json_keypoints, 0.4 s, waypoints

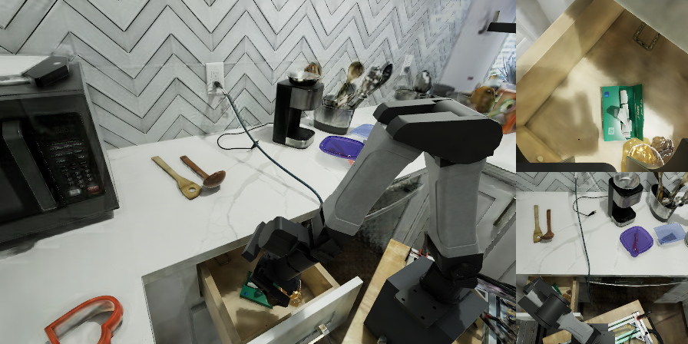R 204 260 -99, 40 29 -87, 62 -78 3, 58. Camera -73 503 474, 72 -44 -53, -49 -87 5
{"arm": {"points": [156.2, 225.9, 5.4, 179.4, 291.0, -100.3, 228.2, 229.8, -98.3]}}

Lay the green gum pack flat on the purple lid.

{"arm": {"points": [171.3, 226.7, -11.4, 202.0, 298.6, -110.5, 251.9, 238.9, -107.7]}}
